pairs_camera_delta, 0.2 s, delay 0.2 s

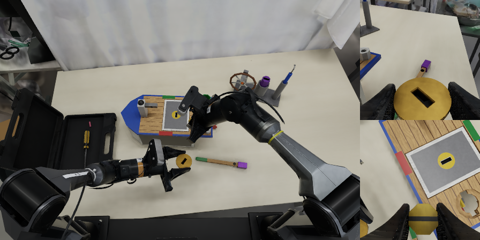R 41 6 700, -39 19 90, 50 -78 38, 26. L 11 133 718, 92 -6 38, 26 81 -52, 52. Camera 866, -1 -44 -90

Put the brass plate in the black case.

R: position x=-38 y=-54 z=+55 rotation rx=-0.5 ry=-13.1 rz=-15.4 grip=-26 | L: position x=-102 y=-18 z=-1 rotation rx=-13.5 ry=-18.6 rz=-25.2 grip=-41
